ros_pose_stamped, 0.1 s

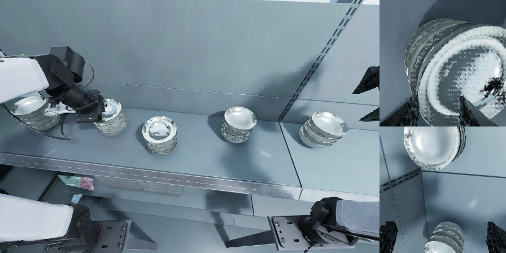R 240 -409 277, 34 -6 -94, -92 17 -34, 80. L 341 339 134, 38 3 -93, 92 9 38, 36. Camera -35 44 527, 64 -3 -77, -3 -100 2
right_pose: {position: {x: 0.2396, y: -0.4087, z: 0.2772}, orientation: {x: -0.630, y: 0.757, z: -0.134, w: 0.113}}
right_gripper: {position: 0.0796}
left_pose: {position: {x: 0.3405, y: 0.3390, z: 0.1342}, orientation: {x: 0.660, y: 0.726, z: 0.139, w: 0.132}}
left_gripper: {position: 0.0362}

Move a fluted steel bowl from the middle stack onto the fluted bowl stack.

right_pose: {position: {x: 0.2397, y: -0.4088, z: 0.2774}, orientation: {x: -0.630, y: 0.757, z: -0.134, w: 0.113}}
left_pose: {position: {x: 0.3337, y: 0.3391, z: 0.1241}, orientation: {x: 0.662, y: 0.728, z: 0.128, w: 0.120}}
left_gripper: {position: 0.0365}
